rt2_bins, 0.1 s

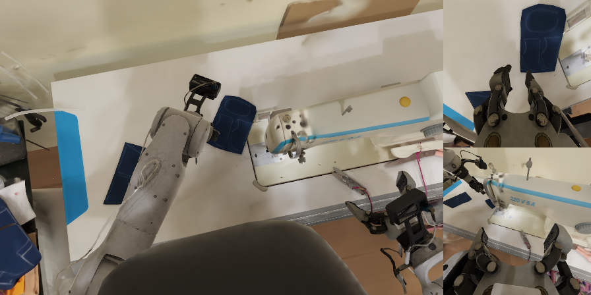R 247 -344 211, 91 27 -30, 29 -96 3, 121. L 486 -30 65, 29 -20 -94, -54 -84 1, 27. Camera 181 -13 1035, 25 -5 -97, -21 -98 0

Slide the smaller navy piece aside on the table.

0 128 128 128 128 128 128 0 127 127 127 128 128 128 199
